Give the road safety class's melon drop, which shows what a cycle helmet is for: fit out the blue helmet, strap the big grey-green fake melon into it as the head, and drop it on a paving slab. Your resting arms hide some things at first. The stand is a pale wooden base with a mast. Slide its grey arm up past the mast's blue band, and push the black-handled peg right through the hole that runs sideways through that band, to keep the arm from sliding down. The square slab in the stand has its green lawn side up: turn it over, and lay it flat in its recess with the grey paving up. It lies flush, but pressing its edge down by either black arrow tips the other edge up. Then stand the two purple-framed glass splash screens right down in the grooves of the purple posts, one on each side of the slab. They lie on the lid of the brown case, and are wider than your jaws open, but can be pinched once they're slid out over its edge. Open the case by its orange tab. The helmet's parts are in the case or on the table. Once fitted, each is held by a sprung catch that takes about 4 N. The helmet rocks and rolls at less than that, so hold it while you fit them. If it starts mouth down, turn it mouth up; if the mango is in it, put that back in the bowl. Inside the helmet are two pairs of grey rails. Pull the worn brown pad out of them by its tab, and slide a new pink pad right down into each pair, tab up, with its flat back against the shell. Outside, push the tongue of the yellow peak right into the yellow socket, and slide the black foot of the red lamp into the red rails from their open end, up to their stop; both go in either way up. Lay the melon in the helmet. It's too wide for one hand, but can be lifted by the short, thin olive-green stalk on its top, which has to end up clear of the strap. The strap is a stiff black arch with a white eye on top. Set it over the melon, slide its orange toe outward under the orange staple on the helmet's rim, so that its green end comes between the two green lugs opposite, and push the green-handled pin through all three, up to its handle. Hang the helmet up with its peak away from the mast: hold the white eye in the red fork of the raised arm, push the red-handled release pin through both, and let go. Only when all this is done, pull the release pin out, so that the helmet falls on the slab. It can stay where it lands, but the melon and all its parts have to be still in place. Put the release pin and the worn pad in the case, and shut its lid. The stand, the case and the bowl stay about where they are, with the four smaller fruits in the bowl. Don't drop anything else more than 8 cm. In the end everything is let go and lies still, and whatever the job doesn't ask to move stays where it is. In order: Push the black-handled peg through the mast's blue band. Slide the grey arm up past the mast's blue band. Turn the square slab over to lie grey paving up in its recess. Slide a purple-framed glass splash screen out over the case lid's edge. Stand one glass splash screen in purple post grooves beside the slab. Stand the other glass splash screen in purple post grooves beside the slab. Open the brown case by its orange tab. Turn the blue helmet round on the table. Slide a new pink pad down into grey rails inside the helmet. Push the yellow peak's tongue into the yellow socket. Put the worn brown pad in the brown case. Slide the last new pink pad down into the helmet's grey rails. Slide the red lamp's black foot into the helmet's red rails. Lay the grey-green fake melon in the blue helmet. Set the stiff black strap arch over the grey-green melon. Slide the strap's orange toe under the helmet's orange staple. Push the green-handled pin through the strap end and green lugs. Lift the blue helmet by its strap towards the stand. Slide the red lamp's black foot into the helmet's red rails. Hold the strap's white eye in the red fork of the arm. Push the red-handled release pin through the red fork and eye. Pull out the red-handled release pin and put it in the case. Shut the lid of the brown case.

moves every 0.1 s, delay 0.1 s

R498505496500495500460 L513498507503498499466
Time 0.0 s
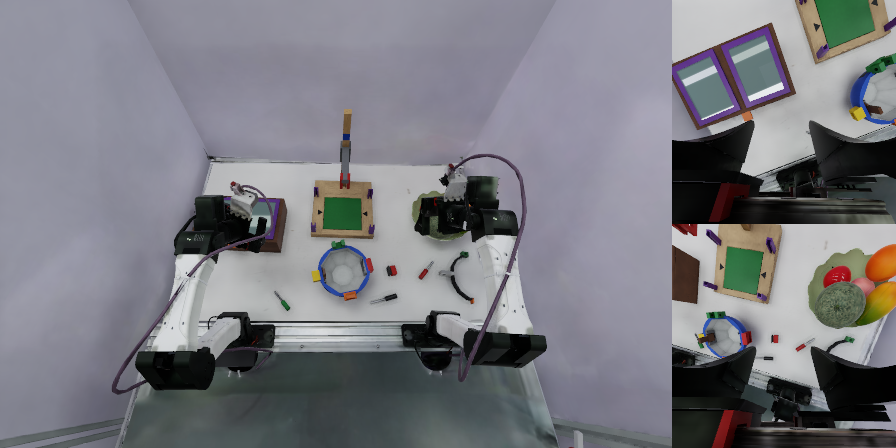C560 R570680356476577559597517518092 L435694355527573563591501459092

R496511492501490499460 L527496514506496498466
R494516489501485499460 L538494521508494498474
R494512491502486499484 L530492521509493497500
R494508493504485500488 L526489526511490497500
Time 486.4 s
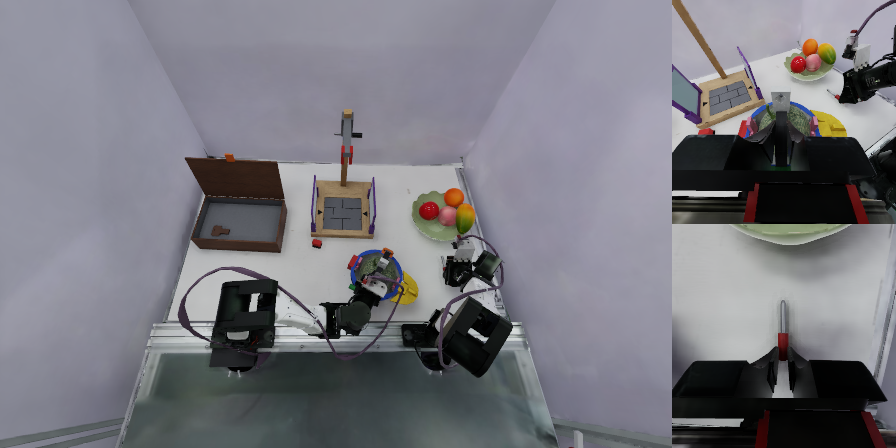C560 R602742341498577564600501502016 L533706328550505586586506450018

L502502498499496496490
L501502498499496496490
L501502498499496497490
L501502498499497497490
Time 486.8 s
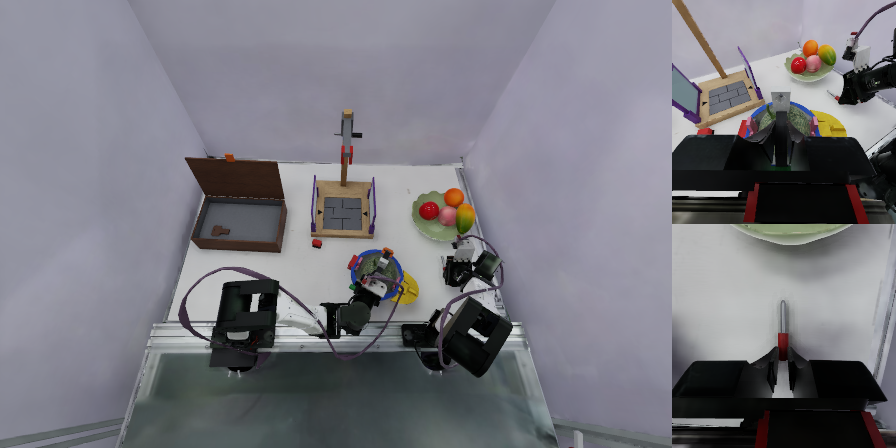C560 R602742341498577564600501502016 L533706329550505587587505450018

L501502498499497497490
L502502498500497497490
L501502498
hold
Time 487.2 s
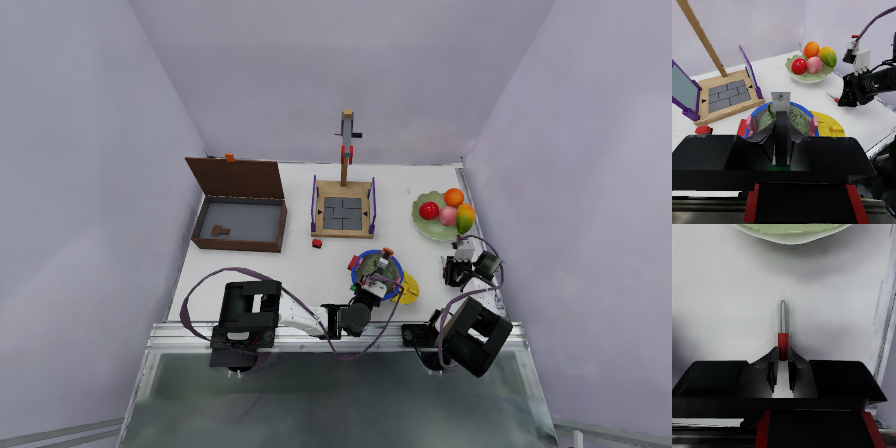C560 R601742340498577564600501502016 L533707328547504588588502452018

hold
hold
hold
R500500501500500500523
R500500500500500500523
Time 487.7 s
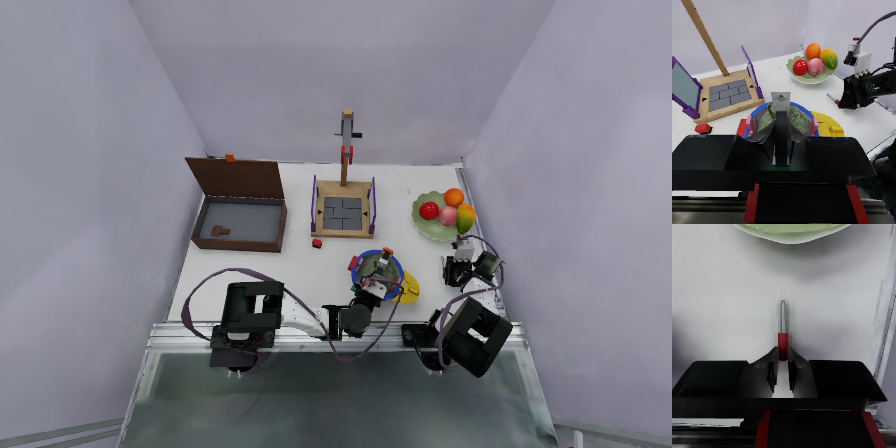C560 R601742340498577564600501502016 L533707328546503589589501454018

R500500500500500500521
hold
hold
hold
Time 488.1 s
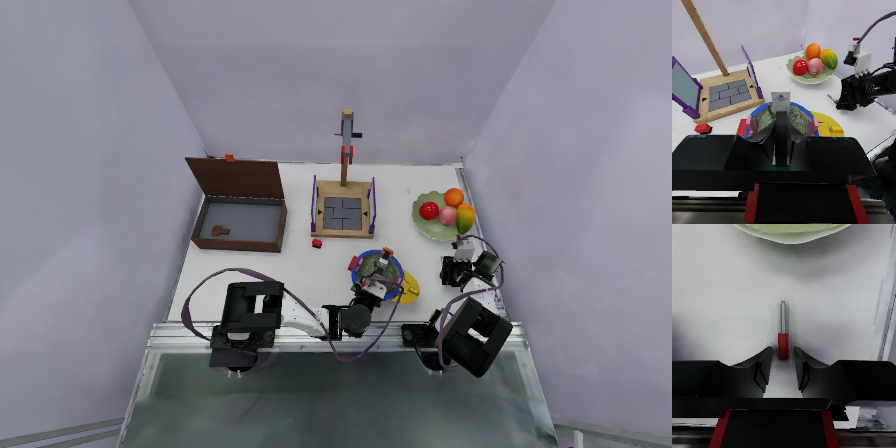C560 R601742340498577564600501502038 L533707328546503589589501454018

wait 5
R496481494499501500500
R492462488498502500500
R478447490494505501500
R467441495491509503500
R453450494485512507500
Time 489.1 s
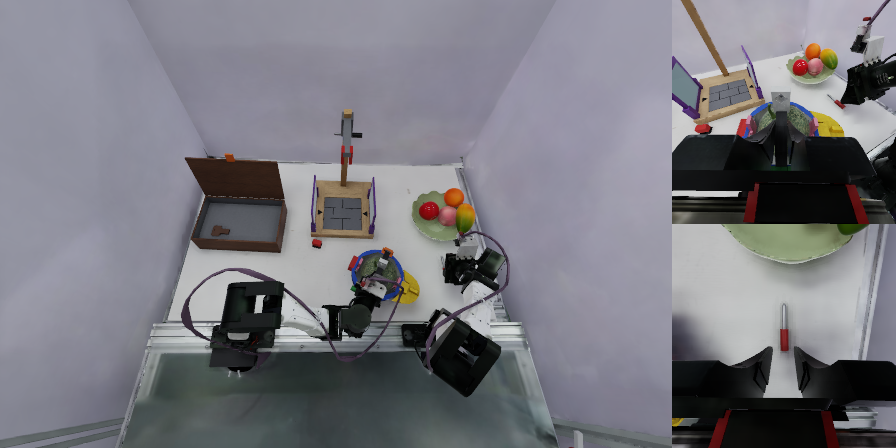C560 R599730340501575566600497502038 L533707328546503589589501454018

R452458488480517510500
R457460485479522509500
R461457487480524507500
R460461489480526506500
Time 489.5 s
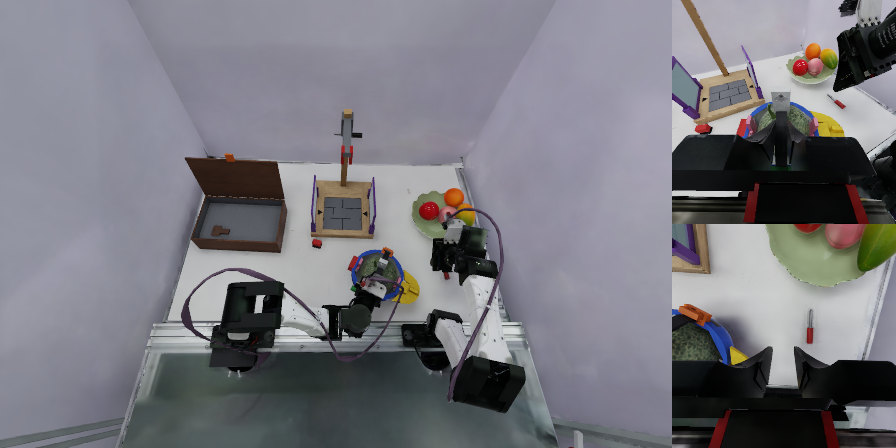C560 R582713342497582557600503500038 L533707328546503589589501454018

R459466490480526505500
R461476491481526503500
R463483491482526502500
R470488492485524501500
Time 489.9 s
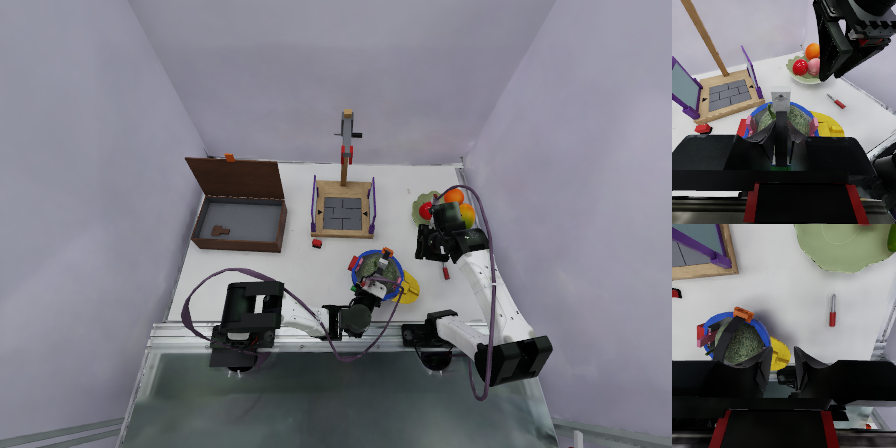C560 R566702342498591541599508487038 L533707328546503589589502454018

R470491494487523501500
R468494496488521501500
R467497497488519500500
R477498498491516500500
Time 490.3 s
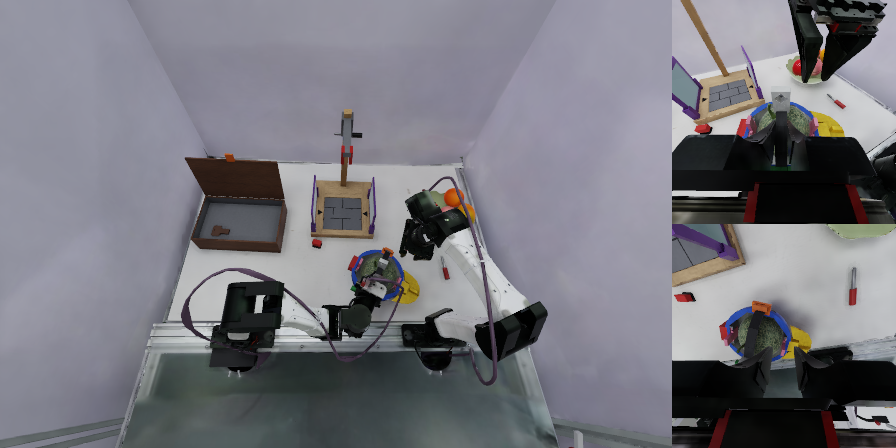C560 R555700341501596528596507472038 L533707328546503589589502454018

R482498499492515499500
R485497499494513499500
R483496499494511499500
R484498499495509500500
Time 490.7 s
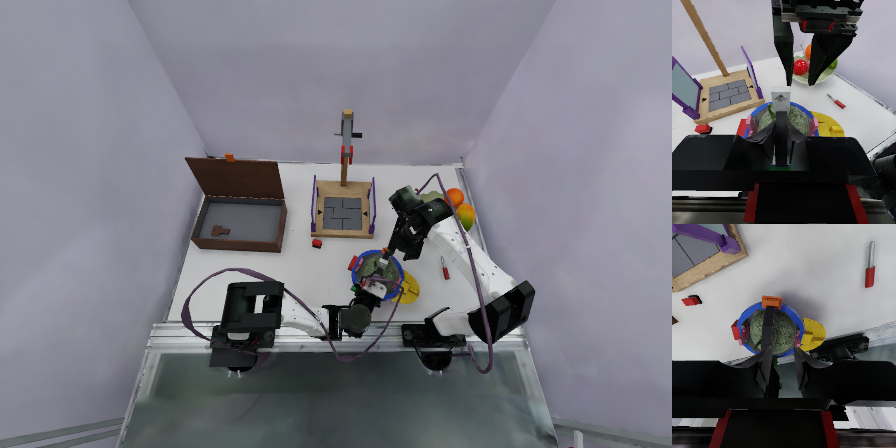C560 R547700342502598520592505462038 L533707328546503589589502453018

R488499498495509500500
R489498498496508500500
R489498498496507500500
R489498499496506500500
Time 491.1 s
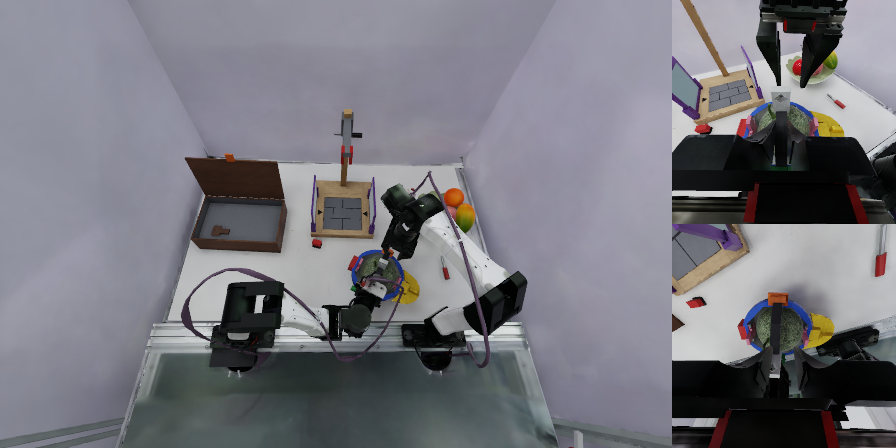C560 R544700342503599516590505456038 L533707328546503588589502453018

R490499498496505500500
R491498498496505499500
R493498498497504499500
R496498498497503499500
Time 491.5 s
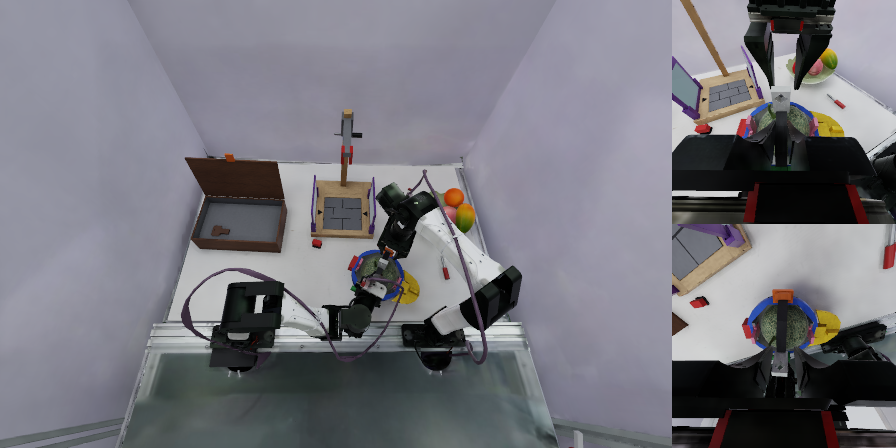C560 R541700342503599514589504454038 L533707328546503588589502453018

R499499498498503499500
R500499497498503499500
R500498498498503499500
R500499498498502499500
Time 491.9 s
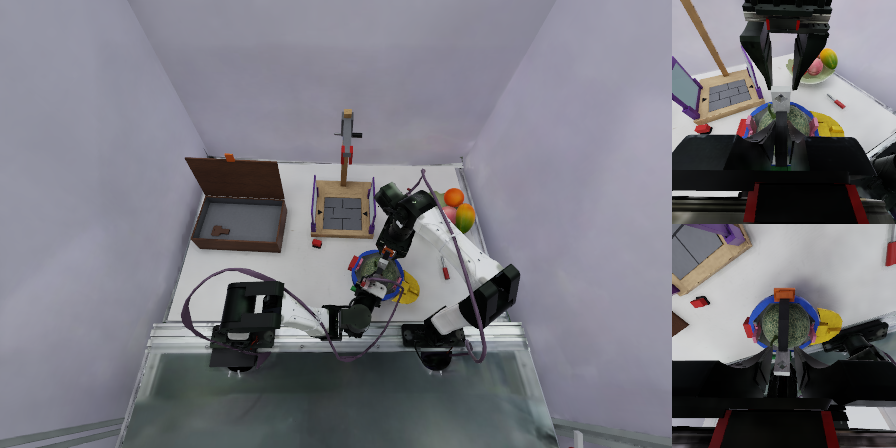C560 R540700342503599513588504453038 L533707328546503588588502453018

R500499498
hold
hold
hold
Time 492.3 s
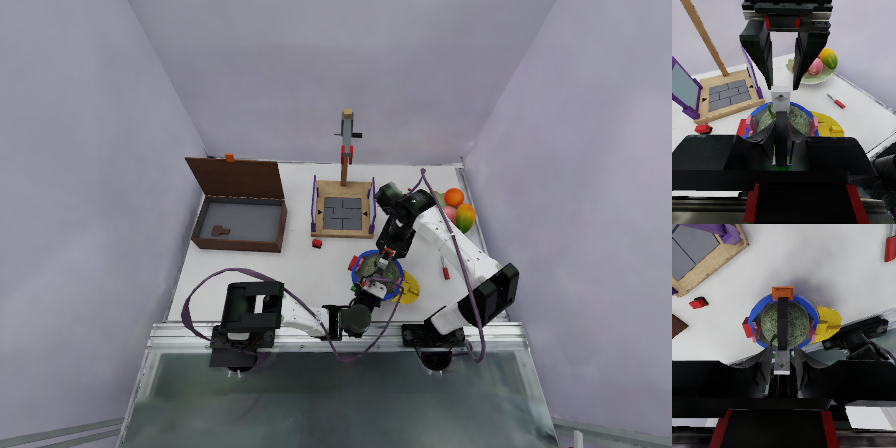C560 R540700342504599511587502451038 L533707328546503588588502453018

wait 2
R500508503
R500514504
R500520505
R501519504
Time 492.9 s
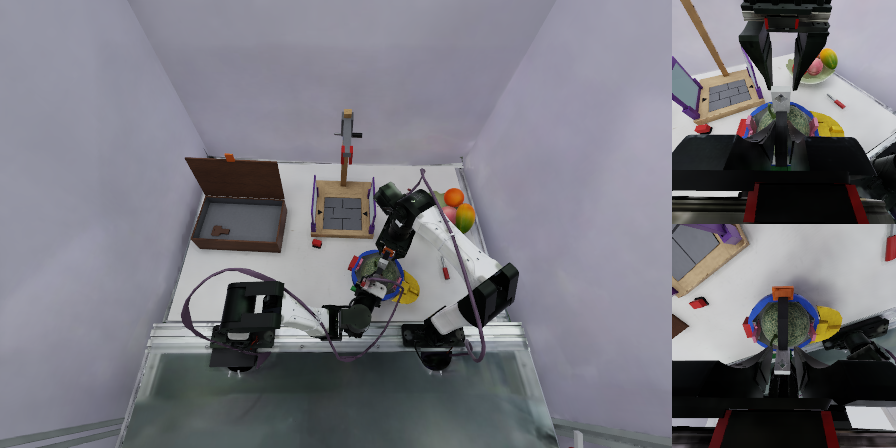C560 R540700342504599511587502451038 L533707328546503588588502453018

R501519505
R501516506
R502517505
R502517504
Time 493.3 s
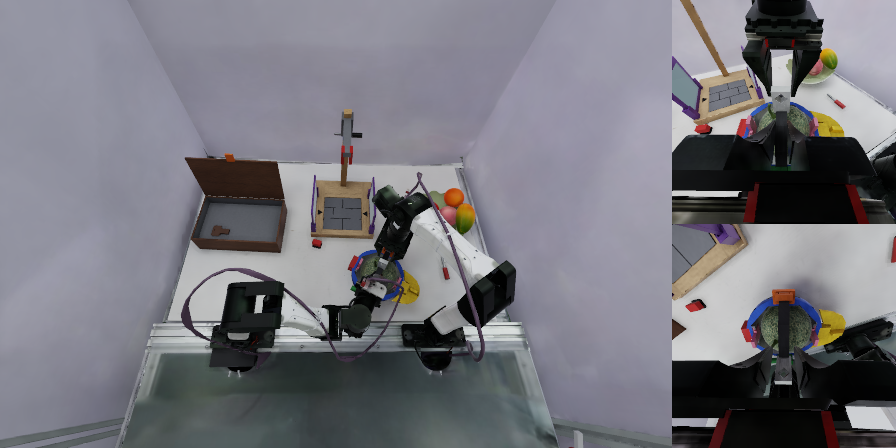C560 R540704342504599511587502451038 L533707328546503588588502453018

R502517504
R502516505
R502515504
R503512504
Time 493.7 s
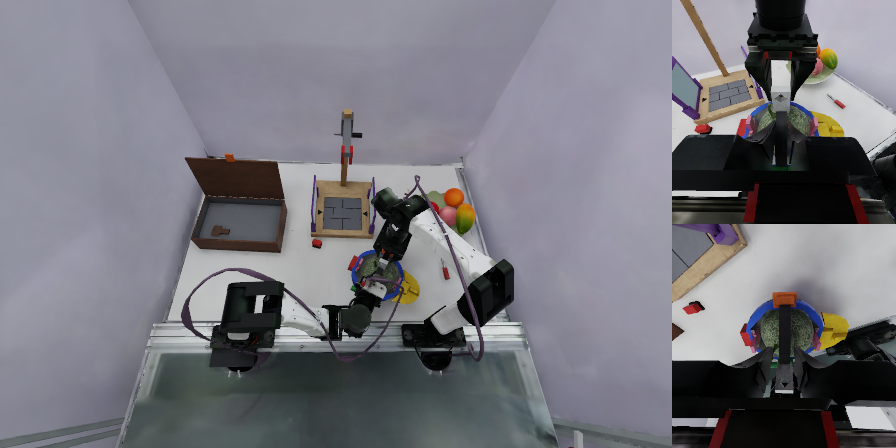C560 R539707343504599511587502451038 L533707328546503588588502453018

R503510503
R504508502
R504508501
R505508501
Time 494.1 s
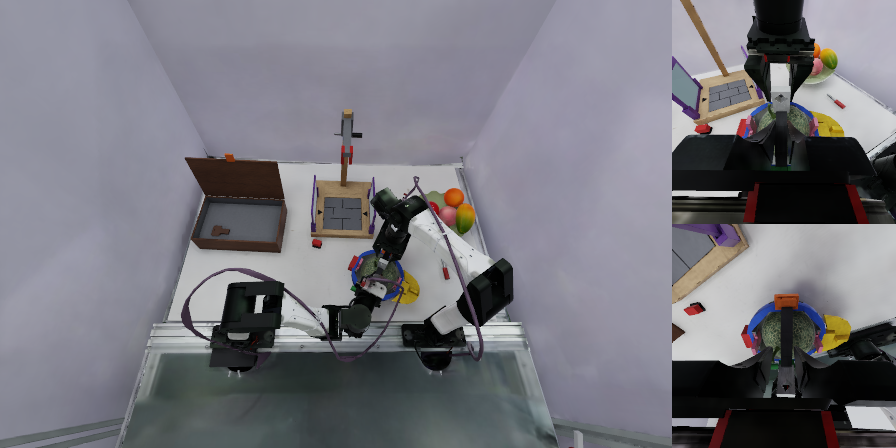C560 R539708344503599512587503451038 L533707328546503588588502453018

R505508501
R504506501
R502503501
hold
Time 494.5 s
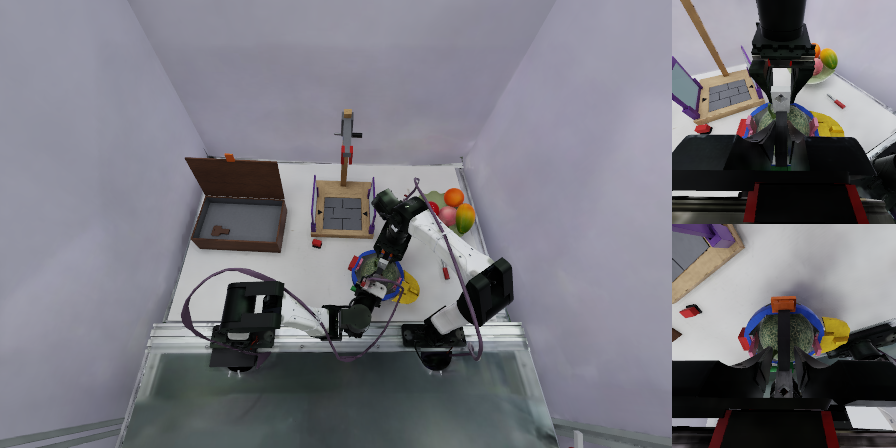C560 R540709344504599511587502451038 L533707328546503588588502453018

hold
hold
hold
R500500499501500500462
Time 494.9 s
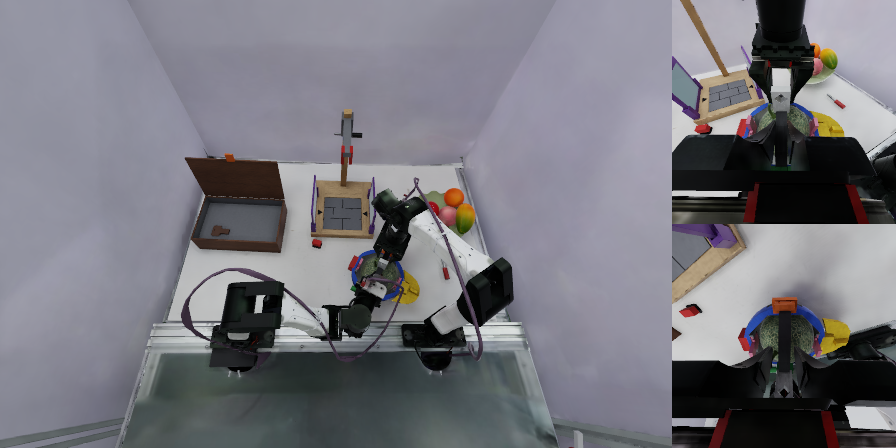C560 R540710344504599512588502452038 L533707328546503588588502453018

R500500499501500500462
R500500500501500500475
R500499500501500500483
R500499500501500500483
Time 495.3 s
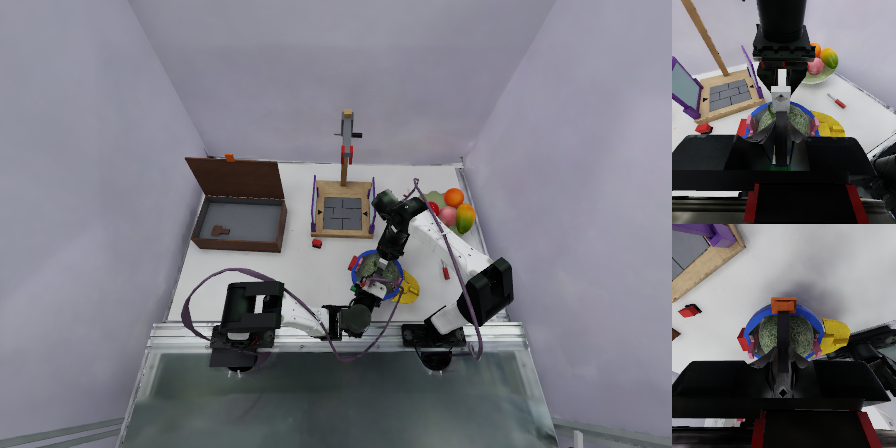C560 R540710344504599511588502452018 L533707328546503589589502454018

R500499500501500500483
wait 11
L500500501499500500522
L500501501499500501522
L500501501500500501521
hold
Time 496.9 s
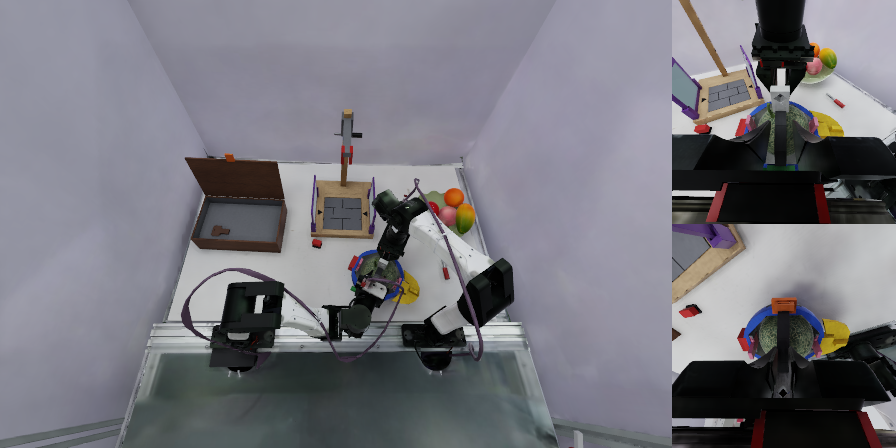C560 R540710344504599512588503452018 L534707328547503588588502453038

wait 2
L494501492
L489500483
L485500474
L480499469
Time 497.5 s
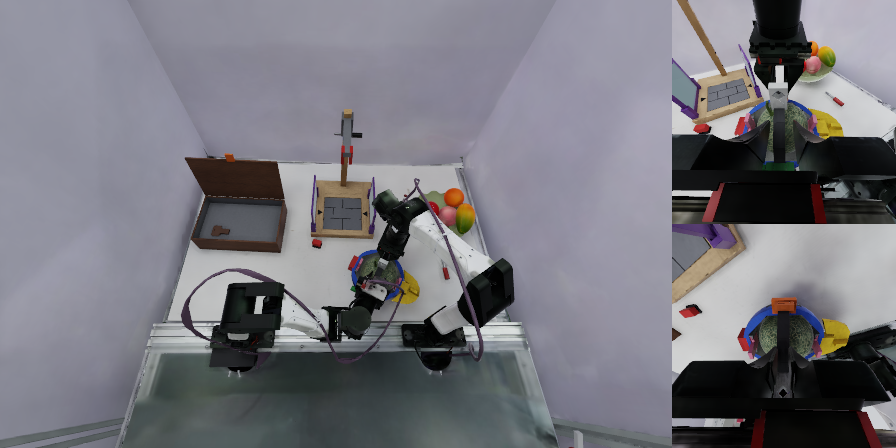C560 R540710344504599512588503452018 L533708324549504587587503451039

L471488473499497500513
L461478478498496500513
L457481500495493501510
L457490518492492502500
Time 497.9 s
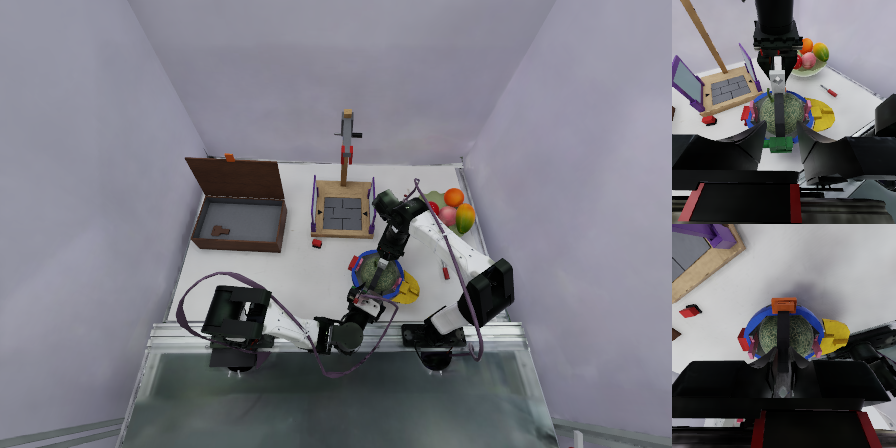C560 R540710344504599512588503452018 L526701315551504586586501449051

L467505524493492505500
L469521531492493510500
L472526534492495511500
L473525536491496510500
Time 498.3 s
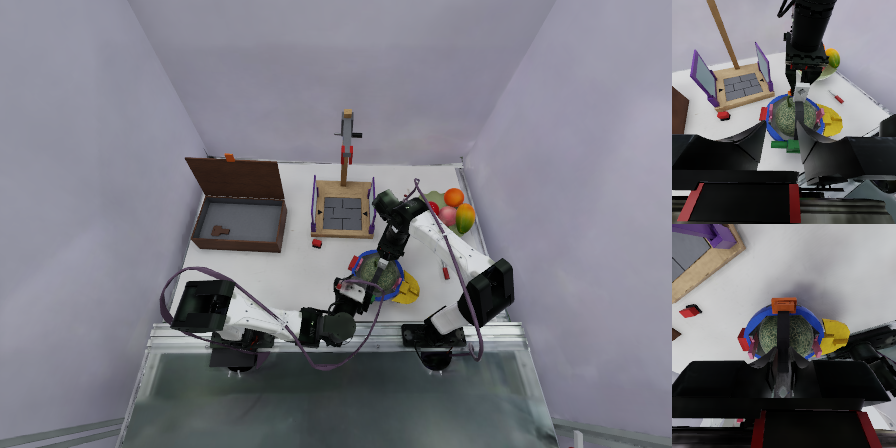C560 R540710344504599512588503452018 L518700323544512589590499456051

L471523537490496508500
L473523535489497507500
L474525532489498507500
L474528531489498507500
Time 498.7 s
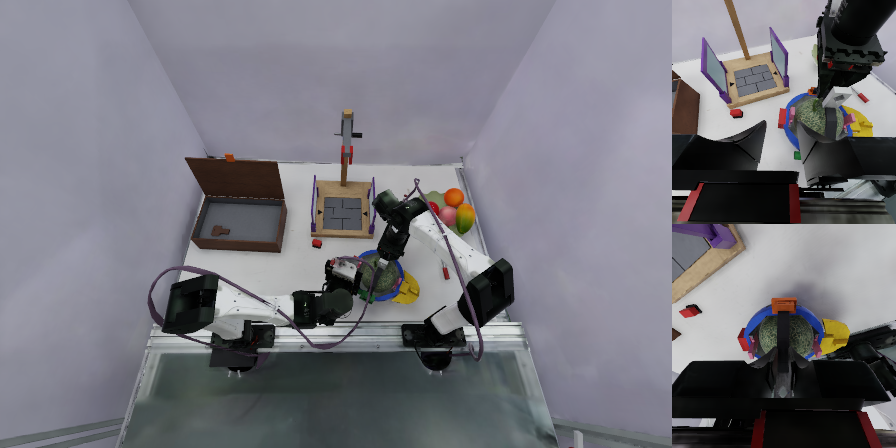C560 R540710344504599512588503452018 L510704335539521590592500461051

L474529529489498506500
L475529527490499505500
L474530526490499505500
L474530525490499504500
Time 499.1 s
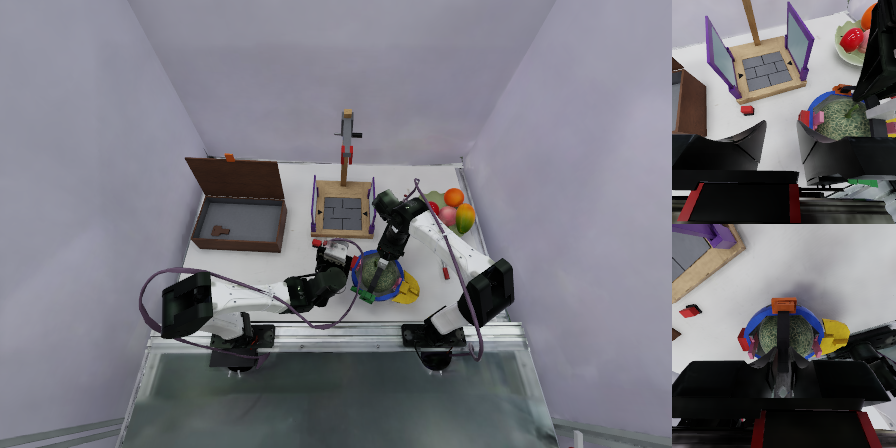C560 R540710344504599512588503452018 L502711345533532589594501465051

L475529524491499503500
L475530524491499503500
L475532523491499504500
L478530522492499504500
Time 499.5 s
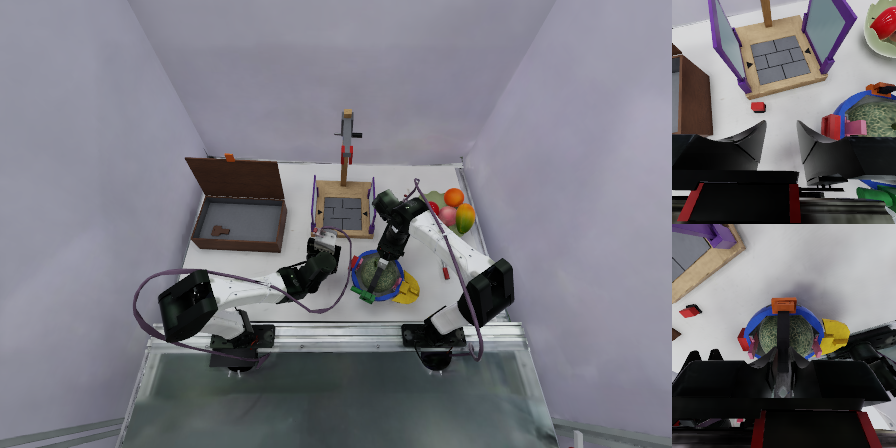C560 R540710344504599512588503452018 L493719354528543586595500469051

L485525515495500504500
L488522512496501504500
L490518512497501503500
L490515514
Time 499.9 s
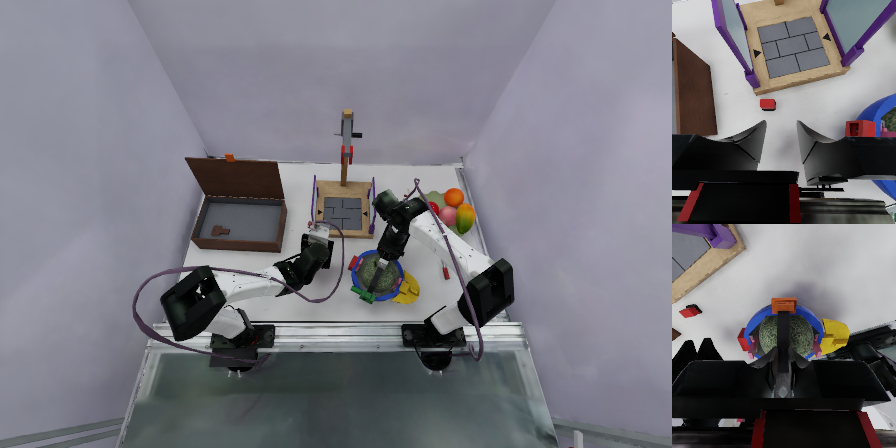C560 R540710344504599512588503452018 L488726358526549583595501470051

L490514514498500502500
L492512511
L494510509499500501500
L495508509
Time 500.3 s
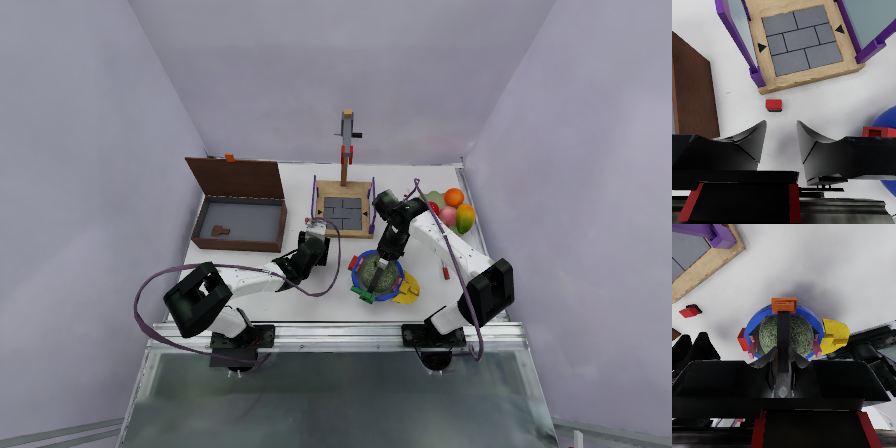C560 R540710344504599512588503452018 L485729361524553581596501471051

L495508509
L494508509500500502500
L494507509
L495506507
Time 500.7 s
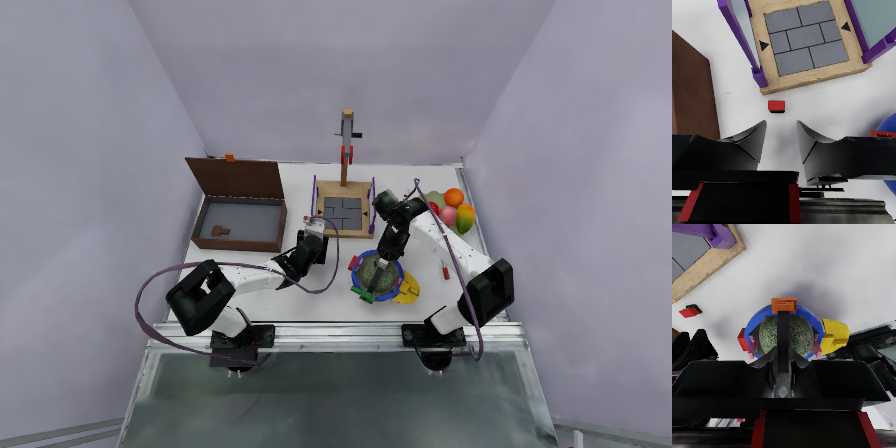C560 R540710344504599512588503452018 L483731363524555580596500472051

L497504506
L499502505
L499502505
L499502505
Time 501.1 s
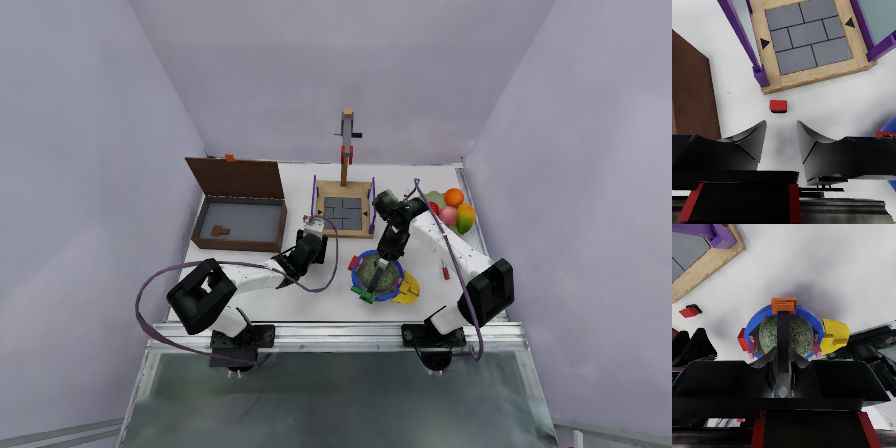C560 R540710344504599512588503452018 L483732363524556580596501471051

L498501505
L498501504
L498500503
hold
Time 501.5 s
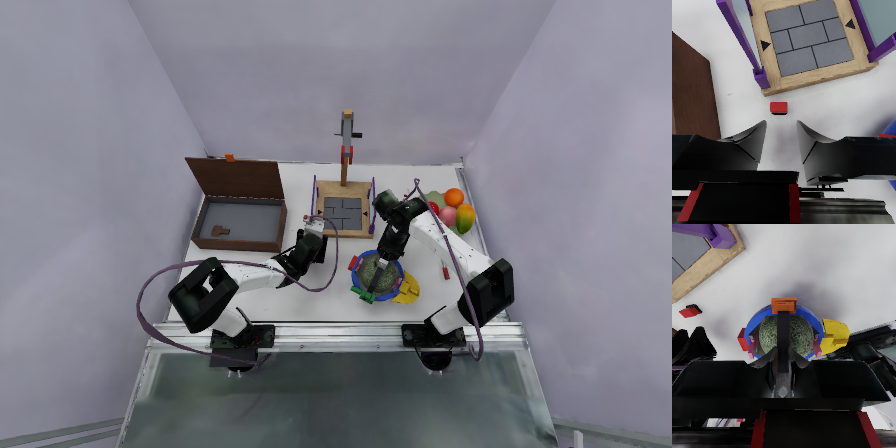C560 R540710344504599512588503452018 L483732364524555580596501471051

hold
hold
hold
hold
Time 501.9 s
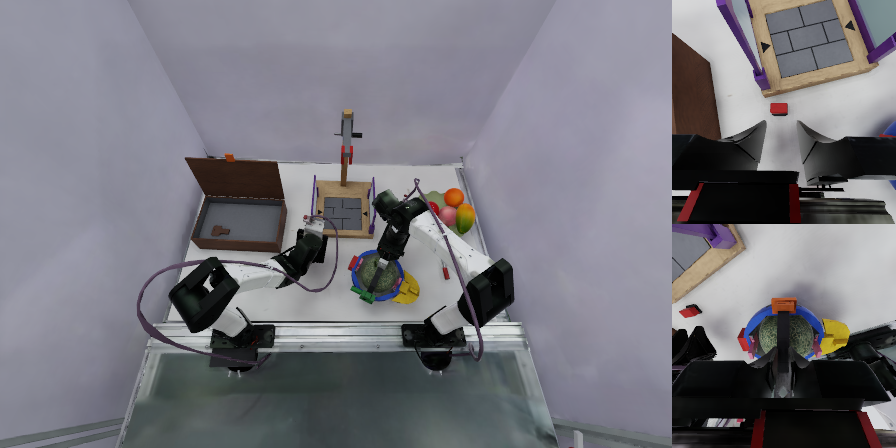C560 R540710344504599512588503452018 L483732364524554581596502471051

L499508507
L499514512
L500518516
L503511511
L507504510502502497500
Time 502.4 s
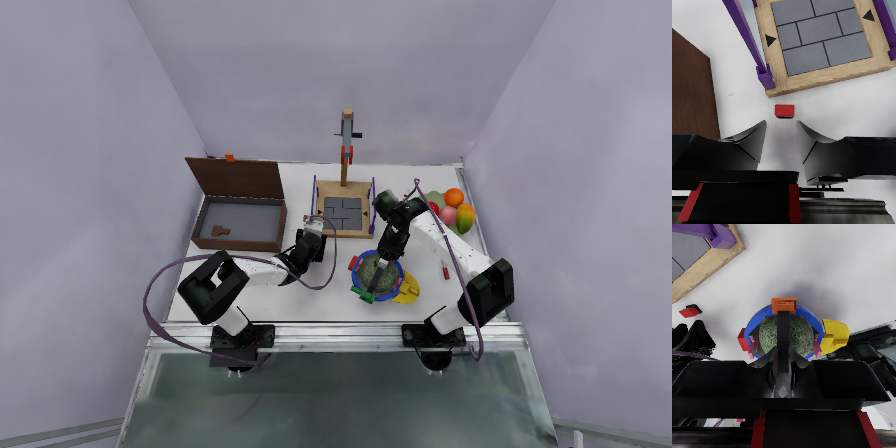C560 R540710344504599512588503452018 L480739367520556580596504473051

L509500510502502496500
L509502510502502497500
L507505509
L508500507501502498500
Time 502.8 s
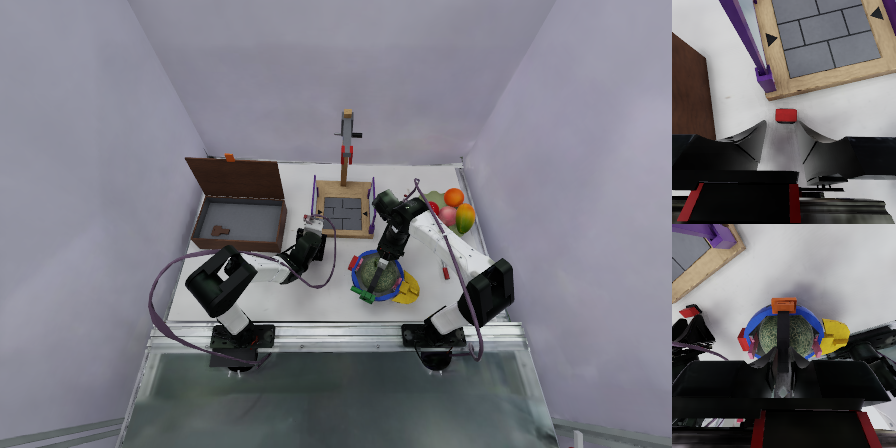C560 R540710344504599512588503452018 L481741369520556581596504473051

L509498508501502497500
L509497509502502497500
L510499510502502497500
L511499510502502497500
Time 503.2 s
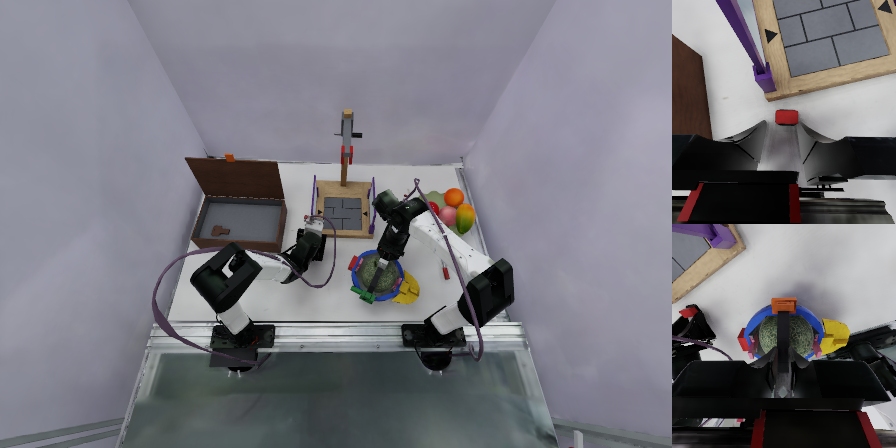C560 R540710344504599512588503452018 L481743370520556580596504473051

L511495508502502497500
L510493507501502497500
L509493505501502497500
L509493505501502497500
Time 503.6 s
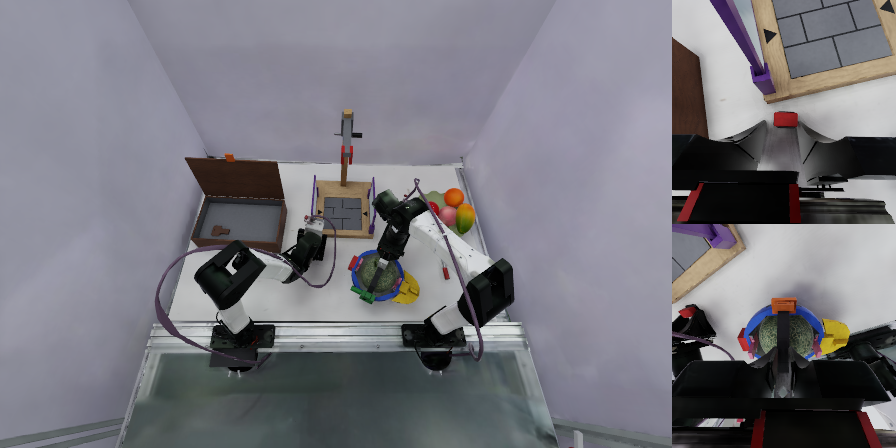C560 R540710344504599512588503452018 L481744371520555581596504473051

L509493505501502498500
L508493505
L507494504
L503498501
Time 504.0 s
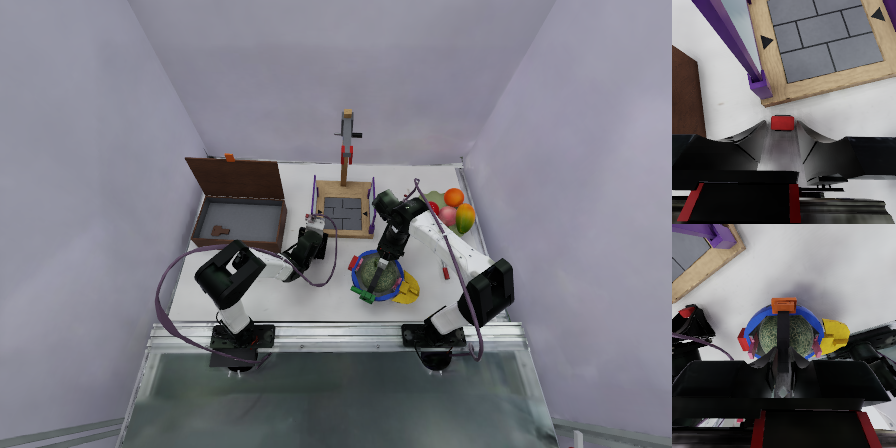C560 R540710344504599512588503452018 L483743372523554581596502472051

hold
hold
hold
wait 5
L499501499499500500460
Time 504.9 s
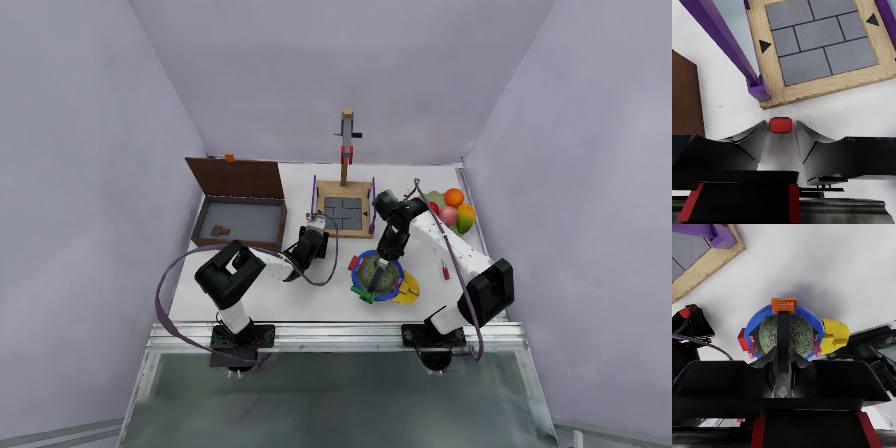C560 R540710344504599512588503452018 L484742372523554581596502471051

L499501499499500500460
L499501499499500500460
L500501499500500500468
L500501500500499500468
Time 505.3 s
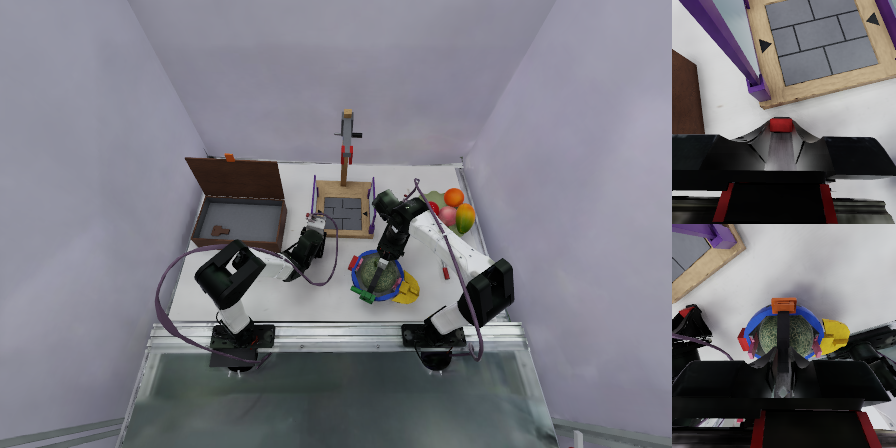C560 R540710344504599512588503452018 L484742372523554581596502471033

L500501500500500500468
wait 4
L498488493
L497476486
L497469479497498499490
L498463476495495497490
L500470473491492495490
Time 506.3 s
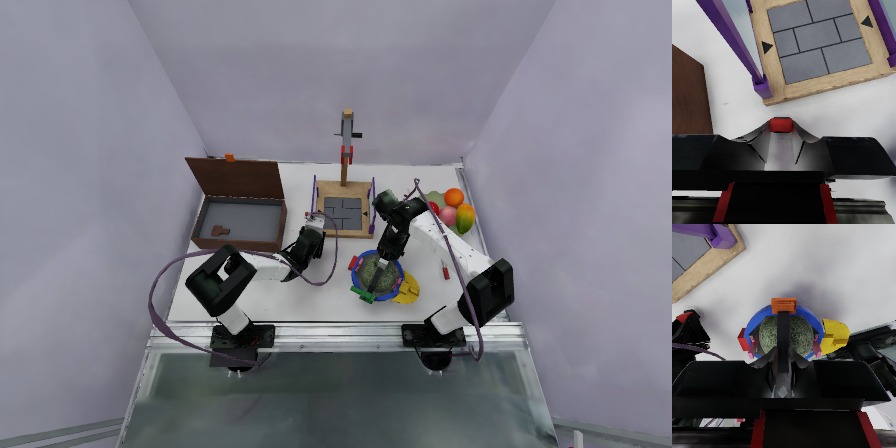C560 R540710344504599512588503452018 L483737370523555580596501471033

L500479473488489495490
L500485473485486494490
L500488472483485494490
L500487471482484493490
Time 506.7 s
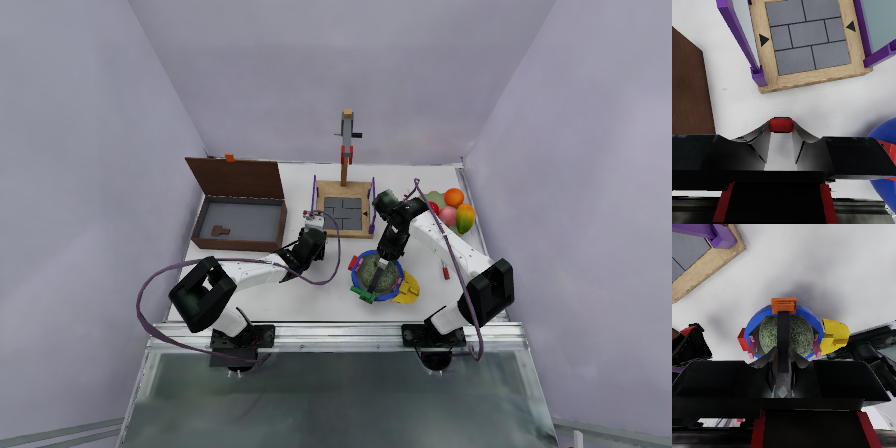C560 R540710344504599512588503452018 L485730361521564574597493479033

L500486471482483492490
L499485470483483492490
L500486469482483492490
L501486468482484492490
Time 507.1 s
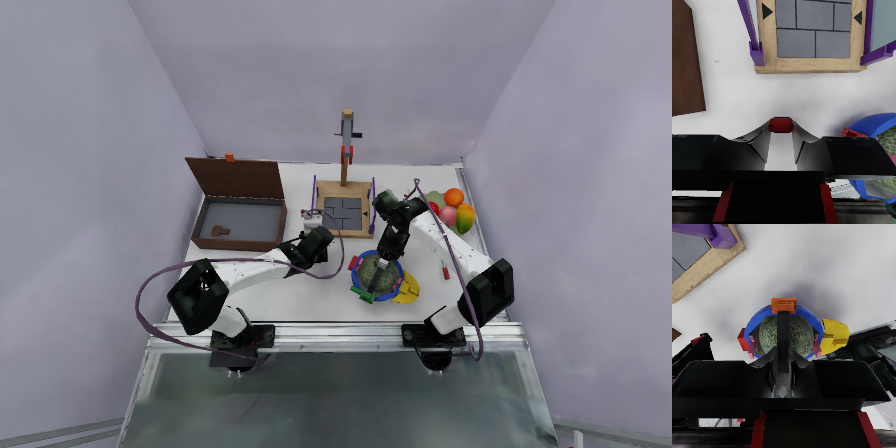C560 R540710344504599512588503452018 L487728355516573566599486492033

L502486468482484491490
L503488468481485491490
L503489468481485491490
L503490469481485491490
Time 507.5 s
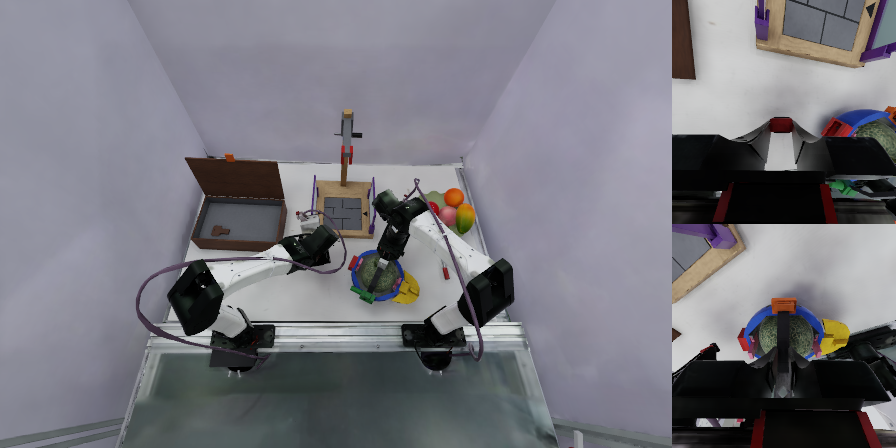C560 R540710344504599512588503452018 L488724348513582556597479509033

L504491470480485491490
L505494471480485491490
L505495473480486492490
L505498475480486492490
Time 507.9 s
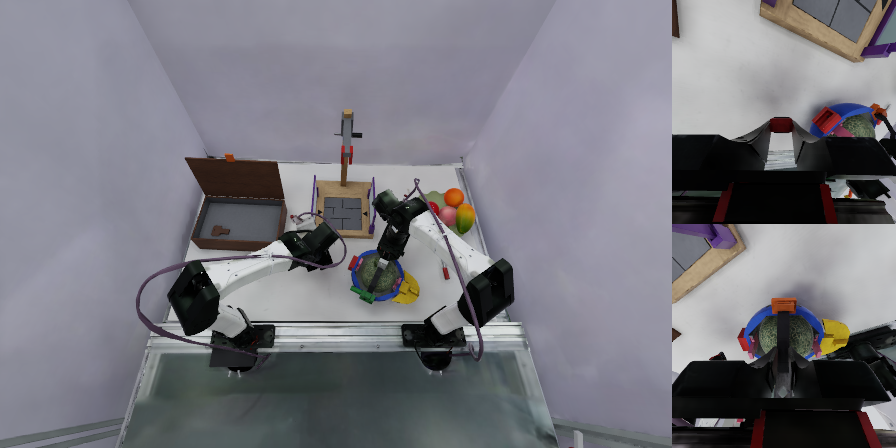C560 R540710344504599512588503452018 L491721342514589544593473525033

L505500476479486493490
L505500478479485493490
L506500480479485492490
L505501482479485492490
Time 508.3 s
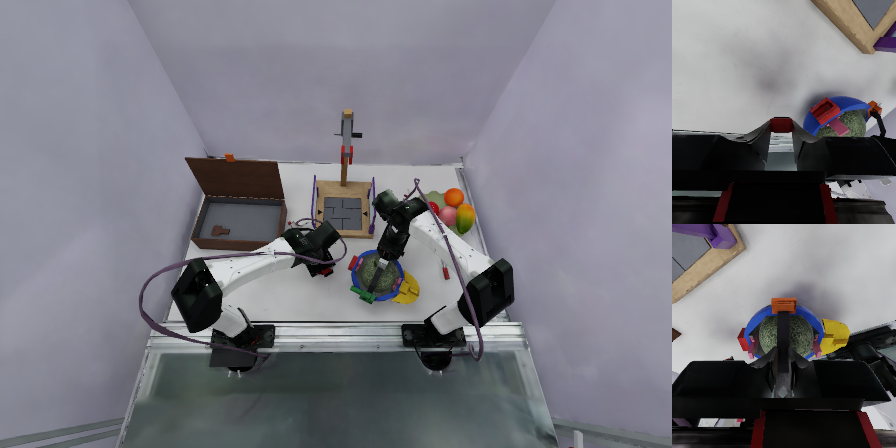C560 R540710344504599512588503452018 L493721336516594529588473540033

L504502484479485492490
L505502486480485492490
L506502487480485492490
L507503489480485492490
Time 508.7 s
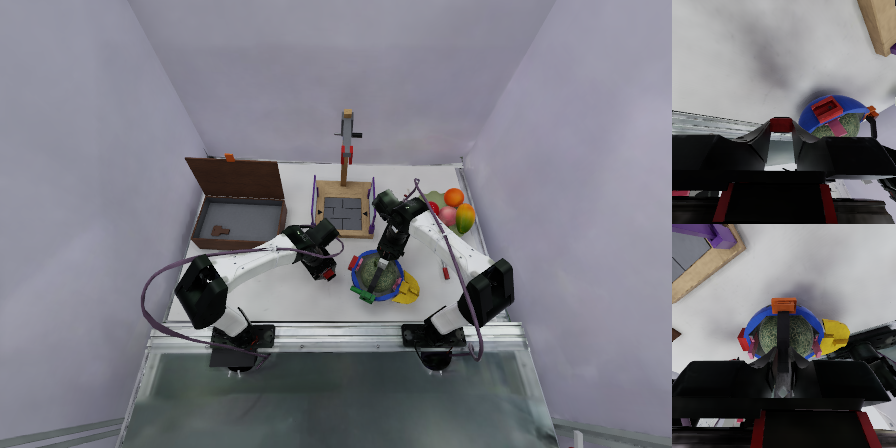C560 R540710344504599512588503452018 L496722333521597513578475557033

L506504489479485492490
L506506489479485492490
L507506489479485492490
L507507488479485492490
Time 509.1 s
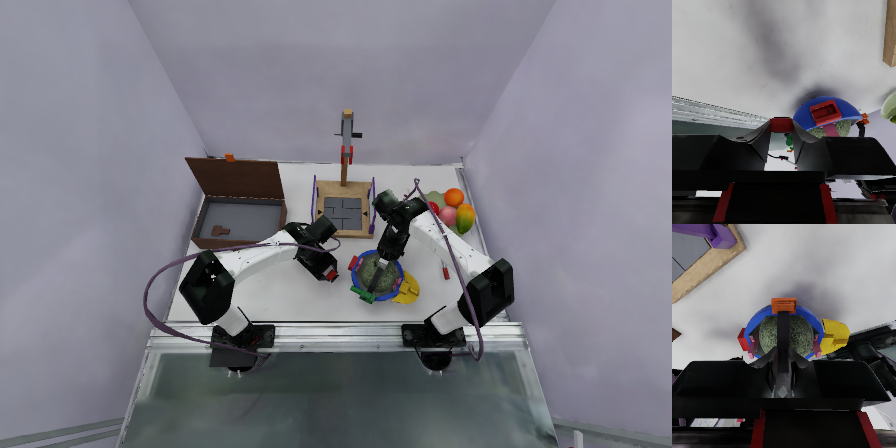C560 R540710344504599512588503452018 L498723332526597502570480569033

L507509488478486492490
L506511488478486492490
L506511488478486492490
L506509489480487492490
